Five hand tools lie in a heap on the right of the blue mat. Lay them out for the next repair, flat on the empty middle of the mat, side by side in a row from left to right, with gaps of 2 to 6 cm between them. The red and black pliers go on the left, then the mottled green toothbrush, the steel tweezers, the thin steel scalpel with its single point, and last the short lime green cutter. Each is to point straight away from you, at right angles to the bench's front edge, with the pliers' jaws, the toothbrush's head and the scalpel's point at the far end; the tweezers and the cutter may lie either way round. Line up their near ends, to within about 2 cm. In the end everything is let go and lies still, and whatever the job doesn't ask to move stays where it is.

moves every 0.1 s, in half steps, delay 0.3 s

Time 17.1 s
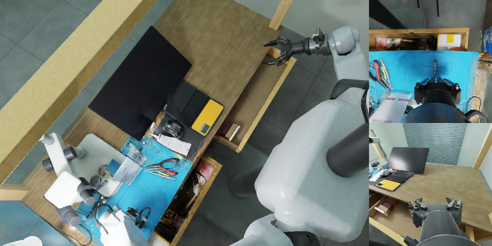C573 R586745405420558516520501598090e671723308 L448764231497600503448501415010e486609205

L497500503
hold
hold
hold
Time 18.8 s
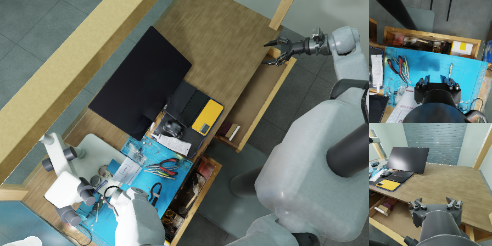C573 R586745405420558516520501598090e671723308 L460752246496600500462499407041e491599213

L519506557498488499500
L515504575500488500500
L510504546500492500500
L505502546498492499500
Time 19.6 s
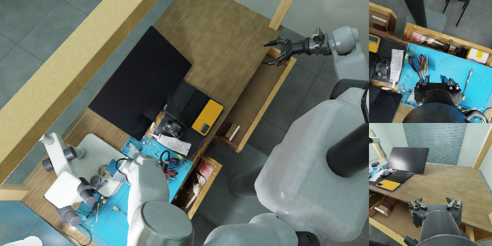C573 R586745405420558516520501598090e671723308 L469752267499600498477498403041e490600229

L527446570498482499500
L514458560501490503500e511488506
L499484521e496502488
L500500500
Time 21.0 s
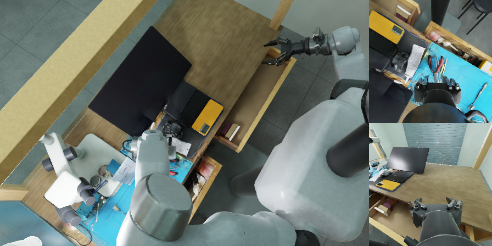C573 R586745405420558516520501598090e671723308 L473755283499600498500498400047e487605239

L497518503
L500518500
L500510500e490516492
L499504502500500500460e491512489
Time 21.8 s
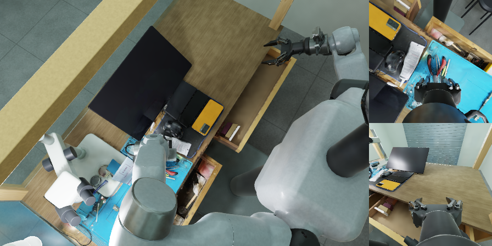C573 R586745405420558516520501598090e671723308 L474762282500600498502498400032e483612238

L500500500500500500474
L500490500
L500482500
L500460500500500500477
L504444501
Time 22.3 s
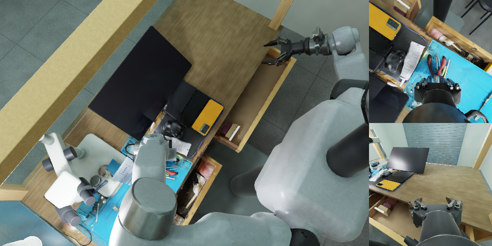C573 R586745405420558516520501598090e671723308 L474762282500600498502498400025e483612237

L503460503
L504486501
L505500497
L503500497
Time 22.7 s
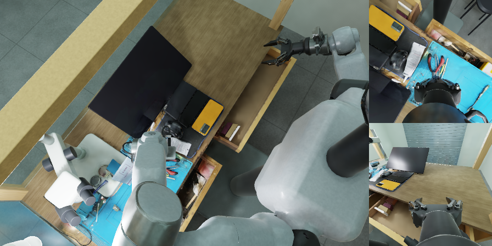C573 R586745405420558516520501598090e671723308 L473755282499600498502498400000e485607235

L503500497
hold
hold
hold
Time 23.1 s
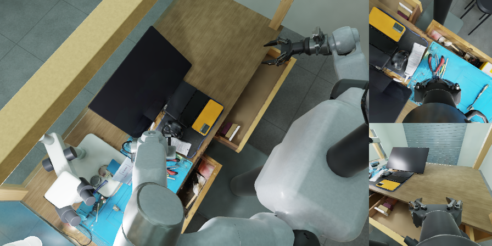C573 R586745405420558516520501598090e671723308 L473754283499600498502498400000e486606234

hold
L520494511502490501528
L538488524503480499528
L545502530503482499522
L539518528502486501506
L526540515500492500500
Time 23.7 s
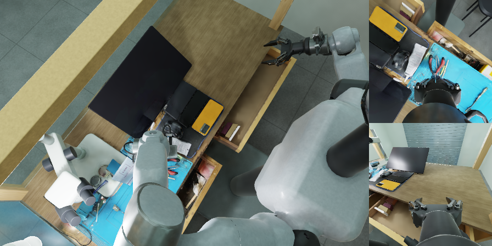C573 R586745405420558516520501598090e671723308 L476753283500600499508499400013e486606235

L512552508
L501548503e478542509
L497536501e480536502
L499520504
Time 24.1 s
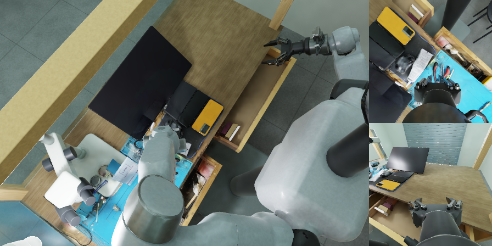C573 R586745405420558516520501598090e671723308 L483758287500600500516500401027e484609238

L498510506
L496506507502500501473
L496504505502500501473
L495502509504500501483
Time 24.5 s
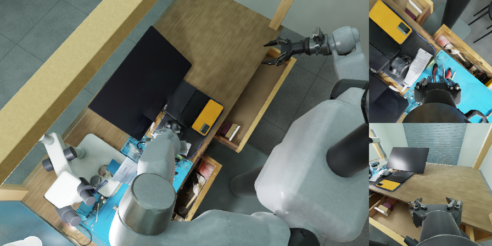C573 R586745405420558516520501598090e671723308 L483764287500600499516499401027e481615240

L497502509504502501483
L497502509502502501483
L497502509e494510492
L497492509e496504486
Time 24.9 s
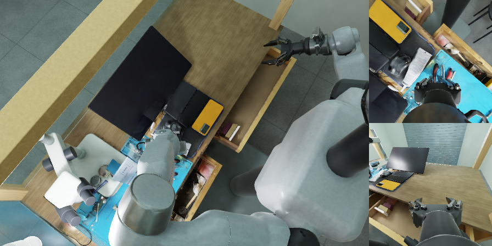C573 R586745405420558516520501598090e671723308 L483764286500600499516499401018e481616239

L499482510
L499460508
L501444504
L499462504
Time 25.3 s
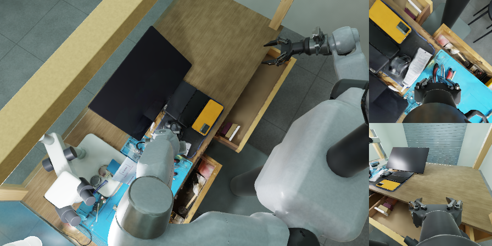C573 R586745405420558516520501598090e671723308 L483764287500600499516499401018e481616238

L499486504
hold
hold
hold
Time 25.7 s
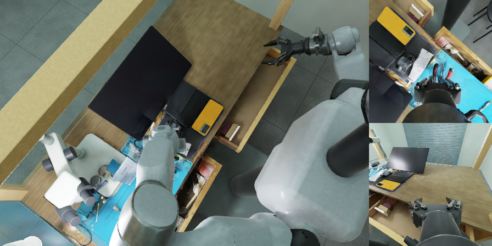C573 R586745405420558516520501598090e671723308 L482756288500600500516500401018e483611235

L513500475502504501490
L524500447503510499490
L531502428501510498490
L507500430503510499490
L481500432503510499490
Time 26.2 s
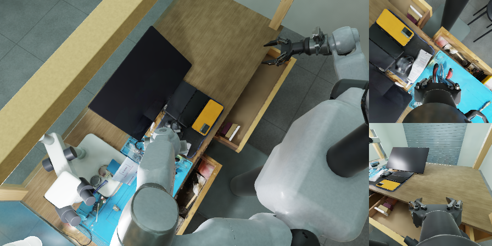C573 R586745405420558516520501598090e671723308 L484756283500600501512501401018e483610230

L466500432503510499490
L478500459
L476500460501504498490
L466500450503508499490
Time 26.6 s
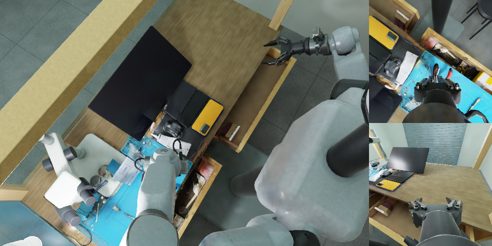C573 R586745405420558516520501598090e671723308 L482756270501600503503503400018e485608220

L454502438502508501490
L469500462
L467500461502504501490
L462500451504510499490
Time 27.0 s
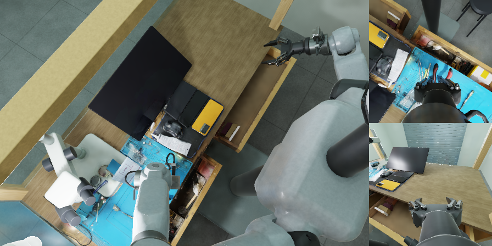C573 R586745405420558516520501598090e671723308 L478756261503600504498504400018e486607212

L452500435504508501490
L467498461
L467498461502504501490
L462500451503510499490
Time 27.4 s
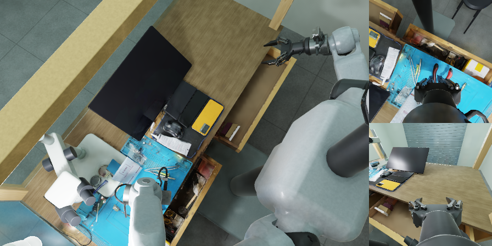C573 R586745405420558516520501598090e671723308 L472756252503600506492506401018e488607204

L450502435502508501490
L467500459
L467498459502504501490
L462498451502510501490
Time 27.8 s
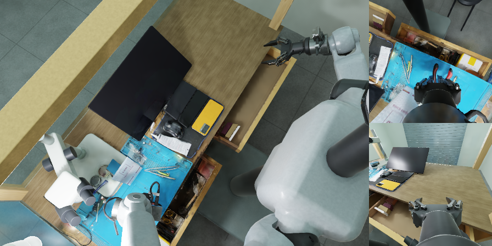C573 R586745405420558516520501598090e671723308 L465756243504600507486508401018e490607196

L449500434502508501490
L467498459
L464500458501504503490e504494501
L461500453504508501490e501494504
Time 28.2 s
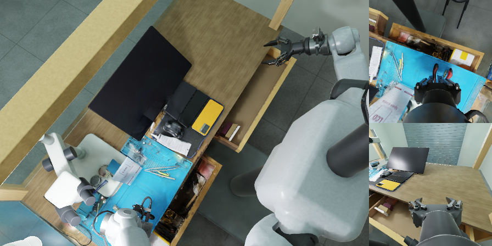C573 R586745405420558516520501598090e671723308 L459756233505600508480509403018e492608191

L455500438499508502490
L467500455
L471510473502502501490
L474518483e480506527
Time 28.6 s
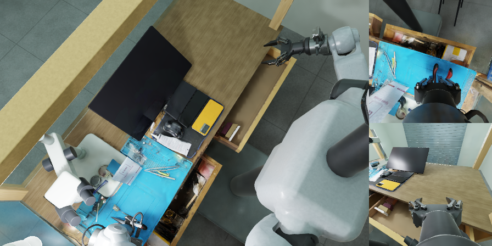C573 R586745405420558516520501598090e671723308 L452756224505599510474511404018e493609189

L477520486502502501490e476502540
L480516485
L484516484497502501490
L486512491
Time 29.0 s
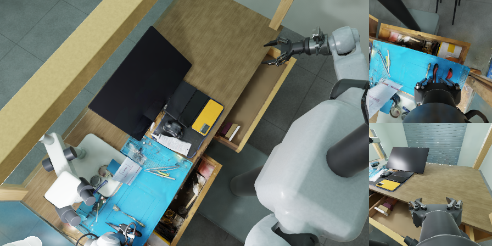C573 R586745405420558516520501598090e671723308 L448758220506599512472513405018e492611189

L488508498e485500531
L488508498502502501490e485498537
L489508490
L489510488
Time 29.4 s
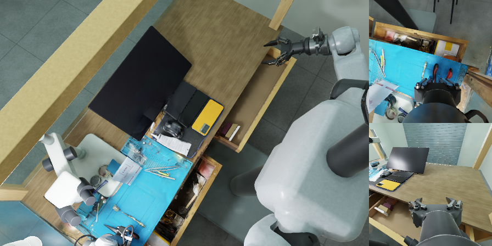C573 R586745405420558516520501598090e671723308 L445761218506599511471512405018e489612193

L489504494
L493502496500502500517e492498525
L495502496500502500517e492496531
L495502496497500501514
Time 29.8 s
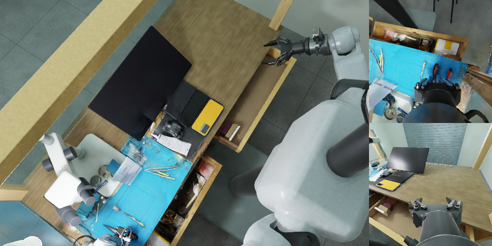C573 R586745405420558516520501598090e671723308 L444762217506599511470513405018e487612197

L497502497
hold
hold
hold
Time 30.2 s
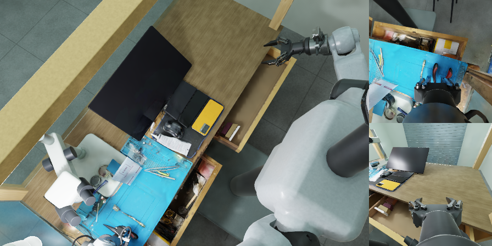C573 R586745405420558516520501598090e671723308 L443763217506599511470512405033e486611200

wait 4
L512470515
L526440530
L538454549497500501486
L549488555496498501486e511466548
L555502557498500499490e504478550
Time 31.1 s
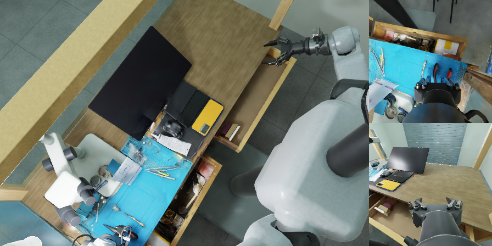C573 R586745405420558516520501598090e671723308 L444759219505599511470512405033e487609202

L553502556497500501500
L553502556496500501500
L554502558
L552502558498500499500
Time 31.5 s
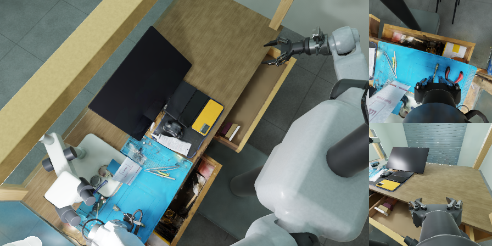C573 R586745405420558516520501598090e671723308 L452755229504600509471509405020e490602210

L553502556496498501500
L552502558
L554502558
L552502558498500499500
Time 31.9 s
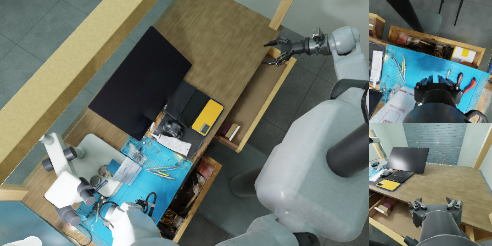C573 R586745405420558516520501598090e671723308 L462756240502600506473507404020e491599217

L550502557496500501500
L550498557
L553494556497500501500
L546492551
